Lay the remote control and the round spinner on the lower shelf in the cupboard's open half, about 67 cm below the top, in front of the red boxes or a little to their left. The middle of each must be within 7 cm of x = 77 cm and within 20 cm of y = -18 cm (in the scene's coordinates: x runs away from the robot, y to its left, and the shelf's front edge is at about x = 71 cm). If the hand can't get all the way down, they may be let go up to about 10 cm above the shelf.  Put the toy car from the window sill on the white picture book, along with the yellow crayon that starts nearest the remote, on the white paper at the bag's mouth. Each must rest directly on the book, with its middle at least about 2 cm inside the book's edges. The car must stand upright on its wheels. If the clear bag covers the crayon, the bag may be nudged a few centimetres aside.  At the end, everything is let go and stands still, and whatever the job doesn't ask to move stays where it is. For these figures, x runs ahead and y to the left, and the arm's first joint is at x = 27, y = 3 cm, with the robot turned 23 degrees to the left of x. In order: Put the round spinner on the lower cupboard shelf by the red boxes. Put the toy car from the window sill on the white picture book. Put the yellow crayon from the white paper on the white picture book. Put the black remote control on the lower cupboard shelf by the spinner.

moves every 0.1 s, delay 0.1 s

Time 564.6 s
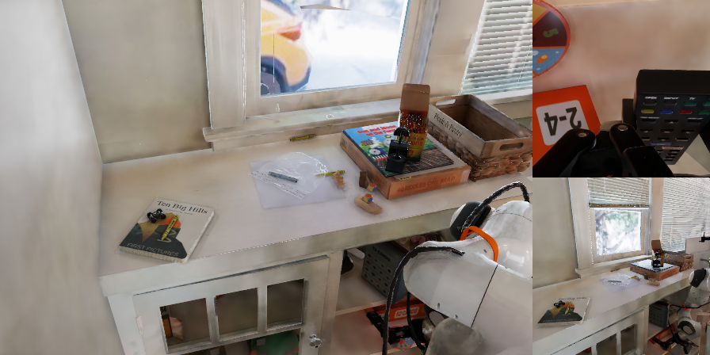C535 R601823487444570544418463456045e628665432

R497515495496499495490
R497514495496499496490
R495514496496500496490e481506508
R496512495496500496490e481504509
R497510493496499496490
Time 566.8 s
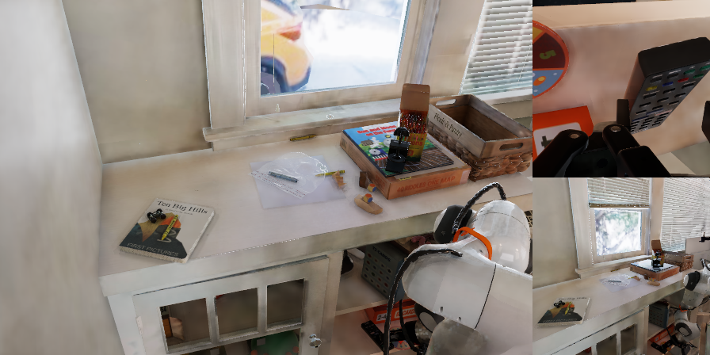C535 R600828486447574542417465457060e622668434

hold
hold
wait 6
R511486487
R522474473
R532462461
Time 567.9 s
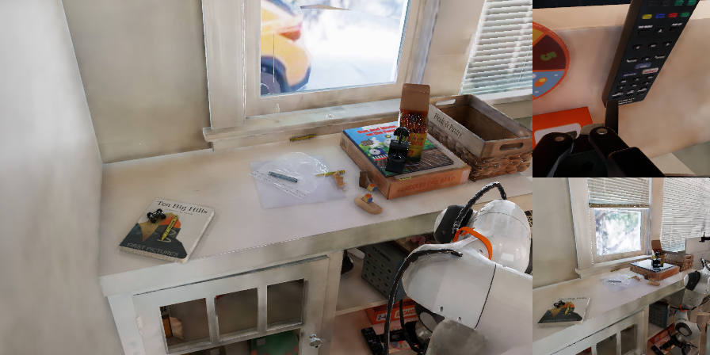C535 R601827484448574542417465458064e625665434

R538453453
R538448450e535440496
R535445450e530439495
R521456464
R508469480
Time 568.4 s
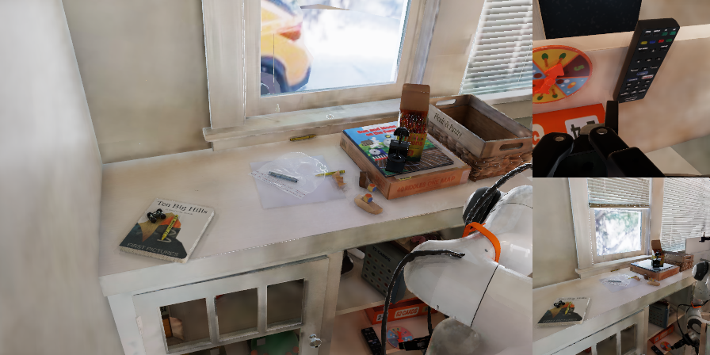C535 R616815469449575541416465459064e635652432

R497480493
R493488499
R494493500
R496494501
R499496501
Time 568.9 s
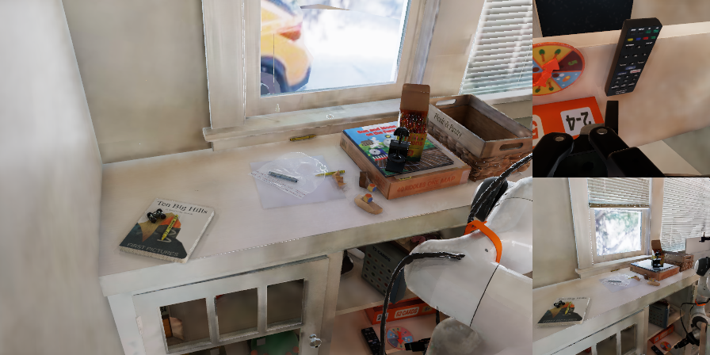C535 R616810466448574541416465458064e637646432

R501497501
R502498500
hold
hold
hold
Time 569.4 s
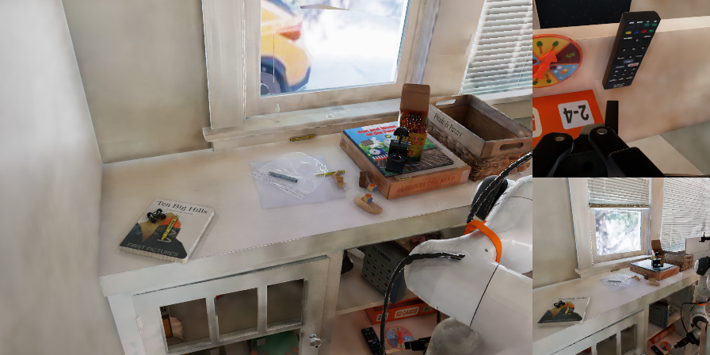C535 R616808466447574543417465457064e637645432

hold
hold
hold
hold
hold
